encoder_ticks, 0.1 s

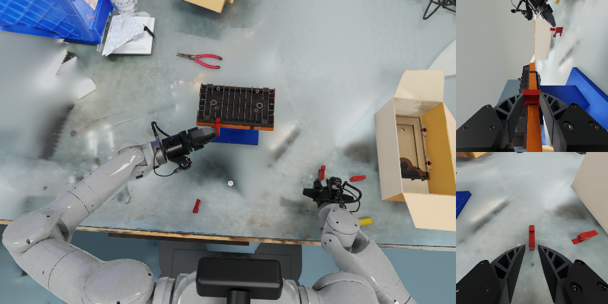R joints 47 37 -86 -138 71 28 -49, 330 -281 48, 70 -8 -71, -12 -99 0, 24. L joints 49 -27 -16 -94 41 -29 31, 443 76 162, 40 -91 0, 0 0 -100, 32. Camera 99 18 1038, 31 2 -95, 5 -100 0
2578,2468,1065,477,2852,2364,1494,24,2603,1737,1869,982,2512,1721,2400,32

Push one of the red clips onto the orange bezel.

2578,2468,1065,477,2852,2364,1494,24,2597,1730,1868,993,2510,1716,2394,0
